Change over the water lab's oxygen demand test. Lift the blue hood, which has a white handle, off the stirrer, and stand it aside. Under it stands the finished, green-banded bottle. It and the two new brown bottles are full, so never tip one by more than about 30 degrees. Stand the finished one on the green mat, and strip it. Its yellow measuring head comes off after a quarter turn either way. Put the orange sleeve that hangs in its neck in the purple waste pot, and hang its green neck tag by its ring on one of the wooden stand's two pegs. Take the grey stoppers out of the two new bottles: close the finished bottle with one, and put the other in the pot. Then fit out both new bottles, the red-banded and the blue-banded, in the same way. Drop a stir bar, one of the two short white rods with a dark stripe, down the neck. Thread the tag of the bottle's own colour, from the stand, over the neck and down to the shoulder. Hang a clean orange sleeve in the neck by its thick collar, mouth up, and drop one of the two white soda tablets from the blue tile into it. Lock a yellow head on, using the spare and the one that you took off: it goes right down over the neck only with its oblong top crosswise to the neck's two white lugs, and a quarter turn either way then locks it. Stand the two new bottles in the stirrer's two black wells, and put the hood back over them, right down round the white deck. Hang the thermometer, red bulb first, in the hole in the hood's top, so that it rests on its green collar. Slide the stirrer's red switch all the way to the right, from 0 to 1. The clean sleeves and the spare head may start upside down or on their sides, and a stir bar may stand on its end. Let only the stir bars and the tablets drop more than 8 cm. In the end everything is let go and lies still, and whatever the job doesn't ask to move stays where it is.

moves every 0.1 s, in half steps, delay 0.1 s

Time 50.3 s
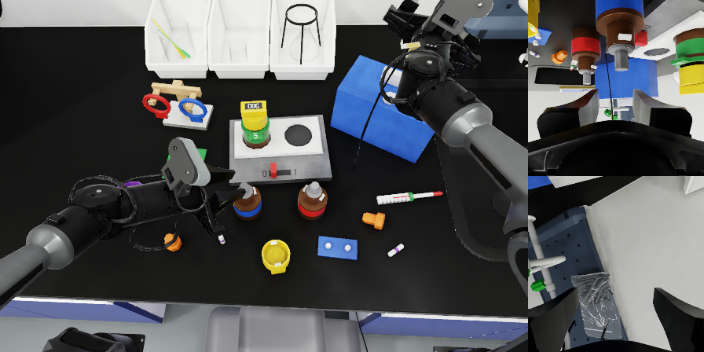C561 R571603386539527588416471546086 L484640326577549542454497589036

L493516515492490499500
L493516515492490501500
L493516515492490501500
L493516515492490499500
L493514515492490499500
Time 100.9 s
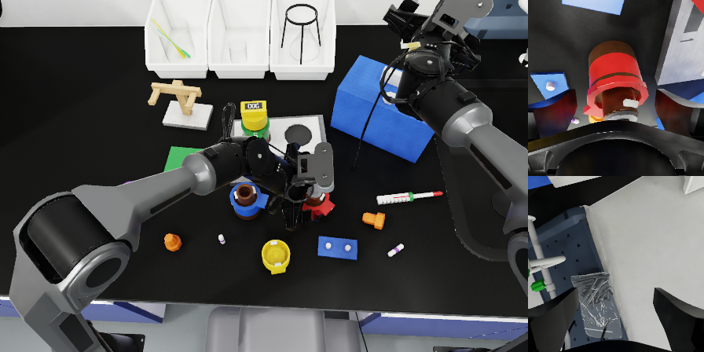C561 R571603386539527588416471546086 L519661328553584508504488599085

hold
L494474501502500500500
L492450501504500498500
L488430503504498496500
L487418507503494494500
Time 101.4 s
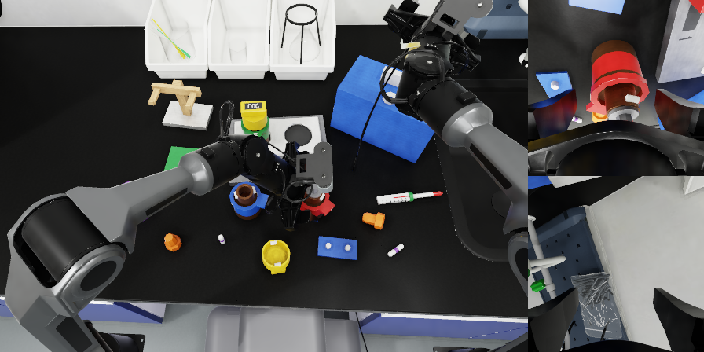C561 R571603386539527588416471546086 L518658327553585507506488599085

L480396526501484490500
L478378542501476486500
L466364565502466480500
L457360578504462478500
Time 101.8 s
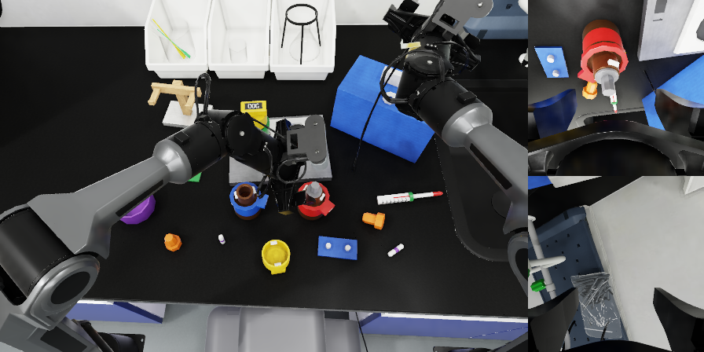C561 R571603386539527588416471546086 L515642331556582512498487599085

L440374594506460479500
L427388601509462483500
L409430611509466491500
L398462618510468499500
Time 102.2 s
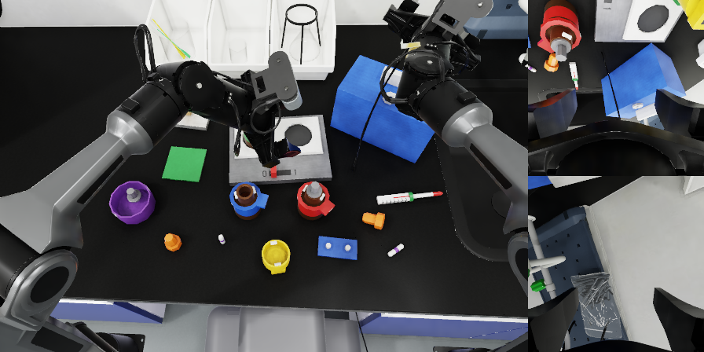C561 R571603386539527588416471546086 L505624346559576526477485596085

L400498613506474499500
L405524607502478498500
L435554582493486489500
L465568559484492479500
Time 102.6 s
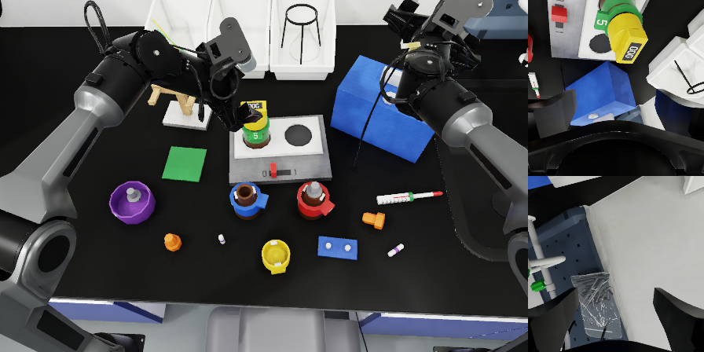C561 R571603386539527588416471546086 L488625363554577535464483592085

L497566538484494473500
L516558525483496471500
L526544516490496477500
L527532512494496482500
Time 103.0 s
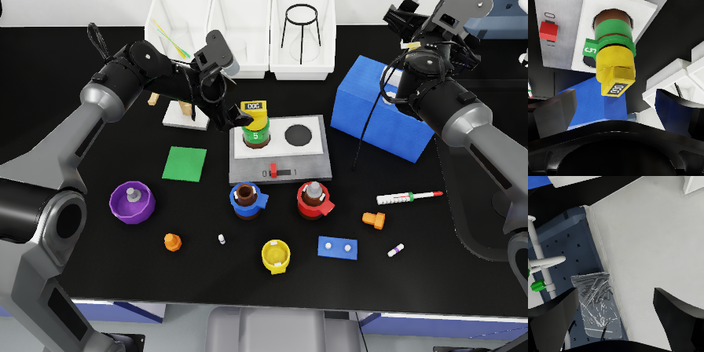C561 R571603386539527588416471546086 L485637368561574528461496592085

L521514510499496488500
L515500507499498492500
L512492503499498492500
L512488503499498494500
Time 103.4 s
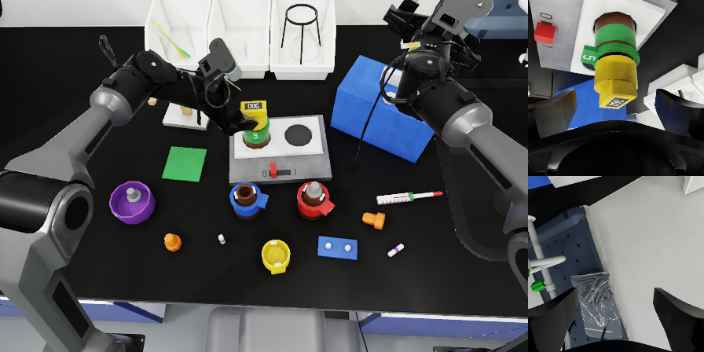C561 R571603386539527588416471546086 L487641370563573528460500592085

L512486503501498494500
L512486501501498494500
L512486501501498494500
L512486503501498494500
L510486503501498494500
L510486503501498494500
L510486503501498494500
L510486503501498494500
L510486503501498494500
L510488501499498494500
L508490501
L504492502
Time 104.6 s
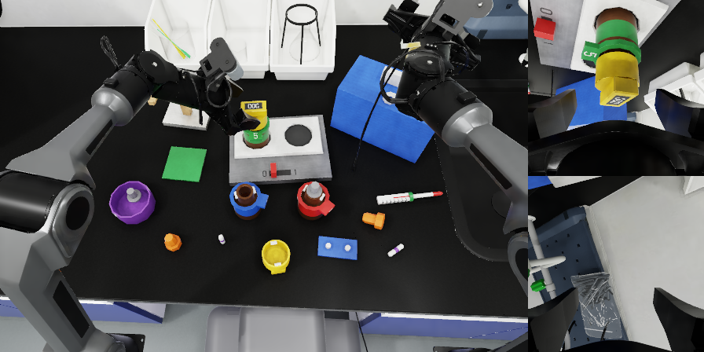C561 R571603386539527588416471546086 L488641370564572528460500592085

L502494502
L502494500
L502496500
L502496502
L502496500
L502496500
L502496500
L502496500
L502496500
L502496500
hold
L504514504500500500488
L507526505500500500488
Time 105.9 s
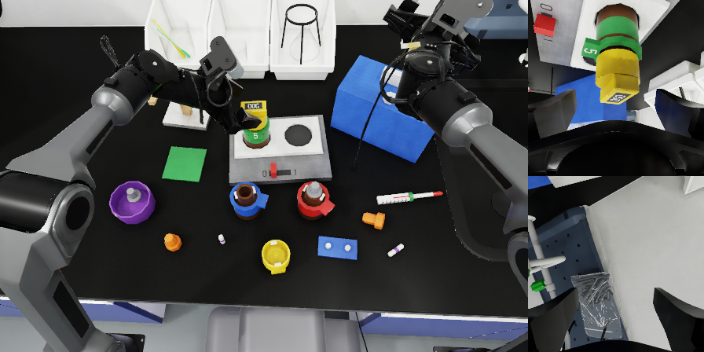C561 R571603386539527588416471546086 L488640370564571528459501591082

L507532507500502500494
L507538505
L506536501
L506532499
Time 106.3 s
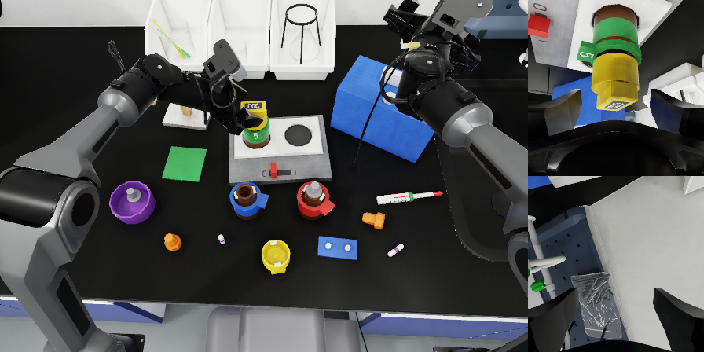C561 R571603386539527588416471546086 L490644371565571528459501591074

L506526499
L506524499
L504524500
L506526497
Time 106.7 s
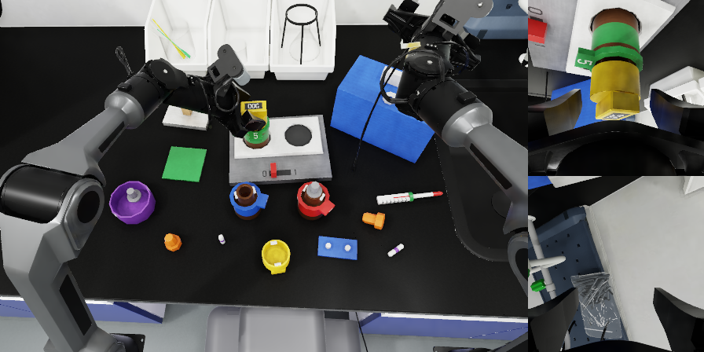C561 R571603386539527588416471546086 L491646372565571528459501591074

L504522498
L502518496
L500512496
L497510494
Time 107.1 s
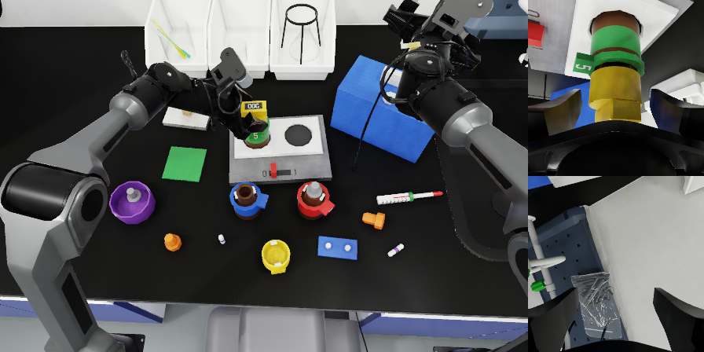C561 R571603386539527588416471546086 L492648372565571528459501591074

L497510494
L497510494
L497510494
L497510494
L498508496
L500506498
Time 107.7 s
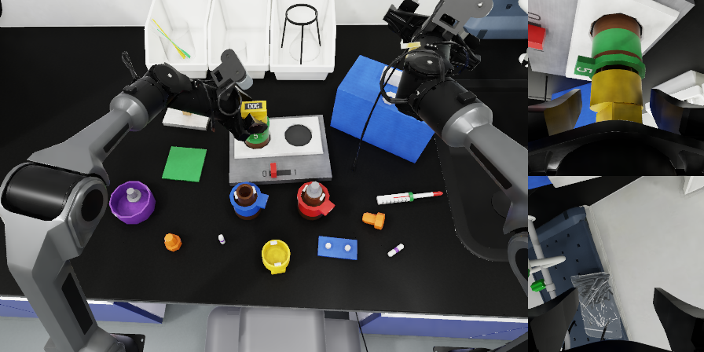C561 R571603386539527588416471546086 L492649372565571528459501591074

L500504498
L500504498
L500504498
L500504498
L500504498
L500504498
L498504498
L498504498
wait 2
L498502498500498500460
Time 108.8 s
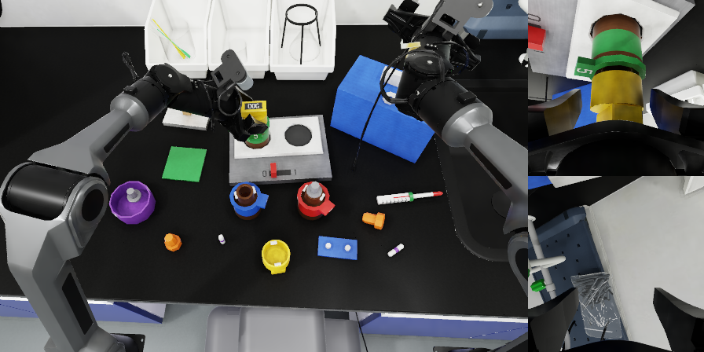C561 R571603386539527588416471546086 L492649372565571528460501592074

L498502498500498500460
L500500500500498500460
L500498500500500500460
L500498500500500500460
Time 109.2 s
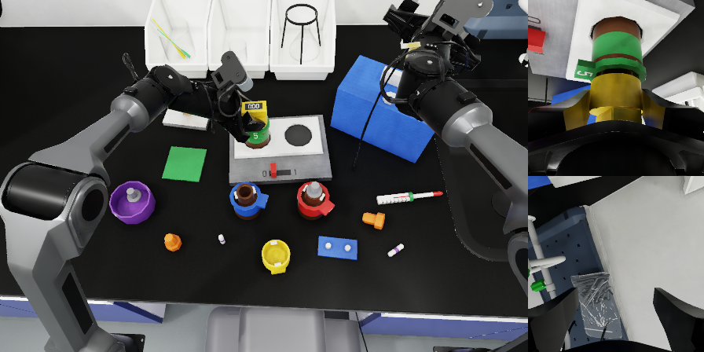C561 R571603386539527588416471546086 L492650371565571528460501591053

L500498500500500500460
L502464502506500497490
L504430504510498495490
L500416504508498495490
L494406505508496495490
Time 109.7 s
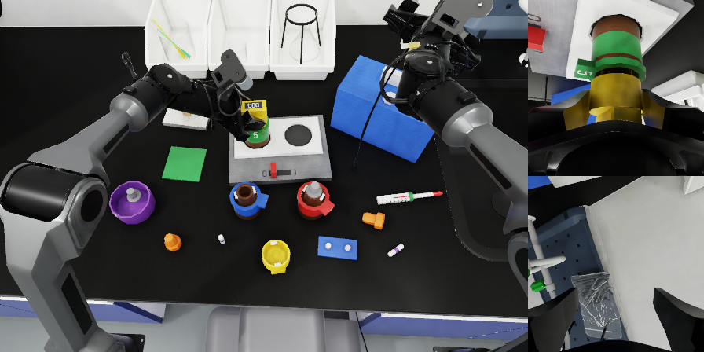C561 R571603386539527588416471546086 L492648372565571528459501591053

L471412489506490495490
L446426475504484496490
L450444476504486498490
L440464475504482498490
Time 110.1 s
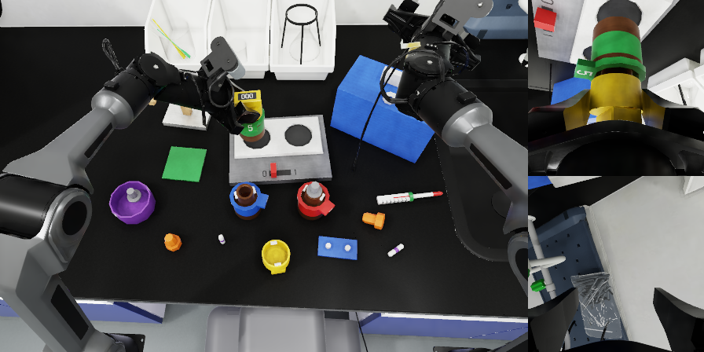C561 R571603386539527588416471546086 L488639369564570531456500590053

L431478472504478498490
L425484469504476498490
L423492473504474498490
L424502477506472497490
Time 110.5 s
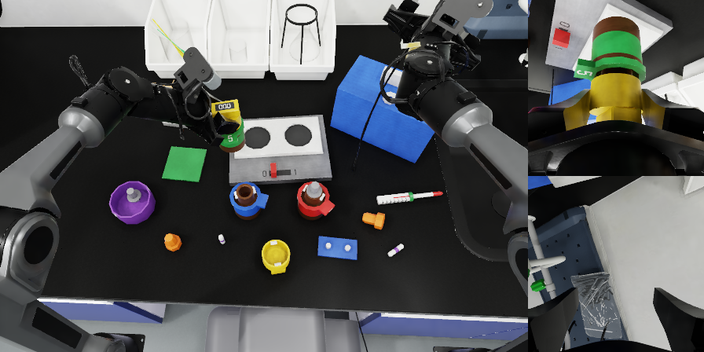C561 R571603386539527588416471546086 L477638362560571535448502585053

L424512477504472498490
L443510487504478498490
L441514495504478500490
L434518502504474500490
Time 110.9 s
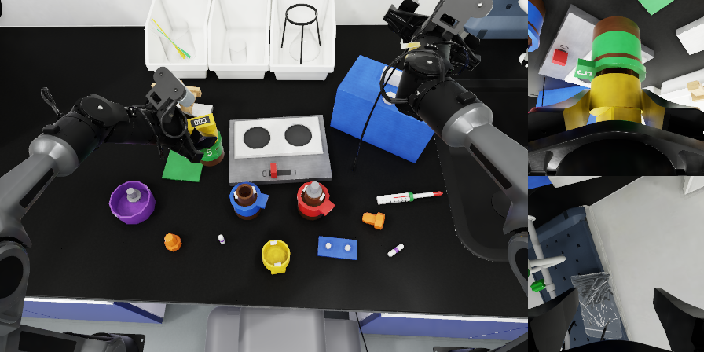C561 R571603386539527588416471546086 L466642357555572543437502578053

L424526501502472500490
L423528513502472500490
L432526524500476500490
L444520529500480500490
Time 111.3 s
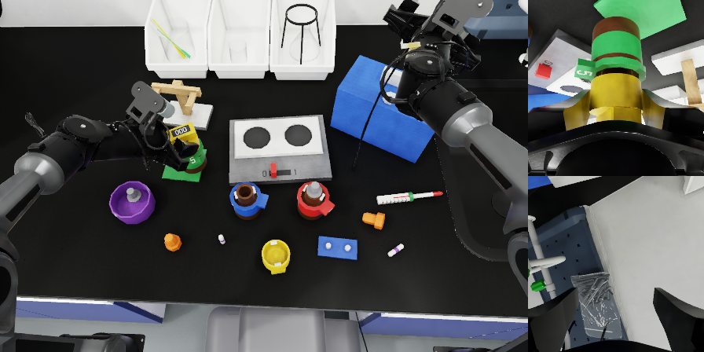C561 R571603386539527588416471546086 L455646356549572550427502569053

L464514523500488500490
L481522514498494500490
L493528507
L496532504
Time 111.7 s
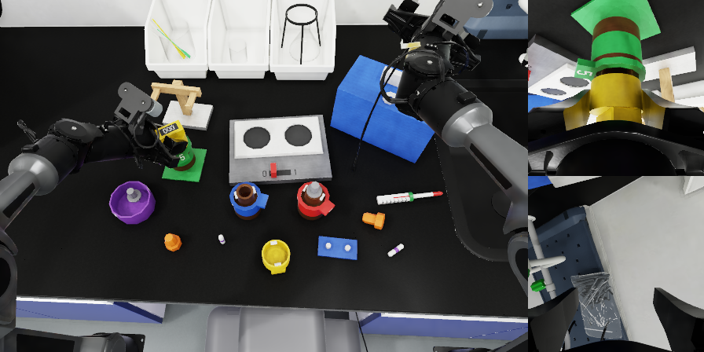C561 R571603386539527588416471546086 L450649358545572553423502563053

L497526506
L497522506
L496518504498500500490
L498520502496502500490
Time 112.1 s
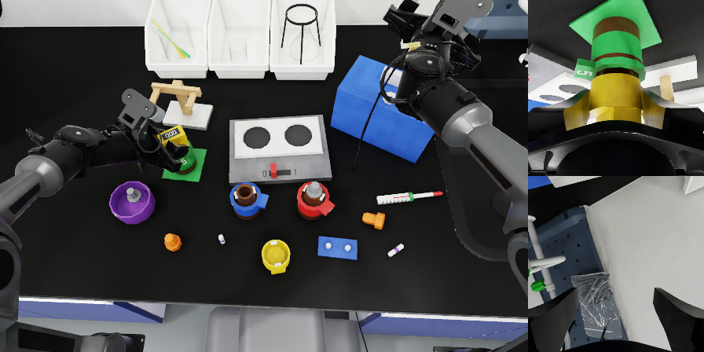C561 R571603386539527588416471546086 L449653358545572553423501563053

L498522502
L498524502494504501490
L500522500494502501490
L500520500494502499490
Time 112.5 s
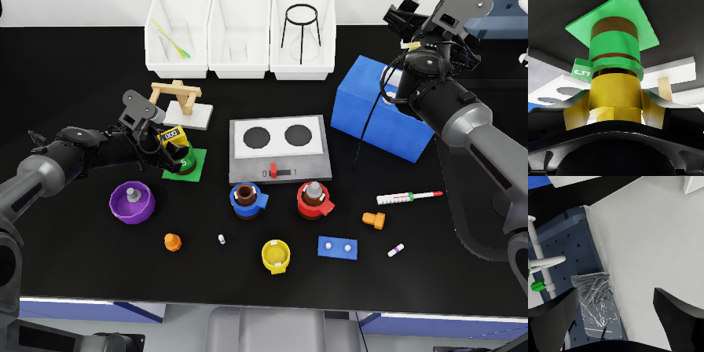C561 R571603386539527588416471546086 L449653359544572554423500563053

L500520498494502499490
L498520498494502499490
L500520498494502501490
L500520496492502501490
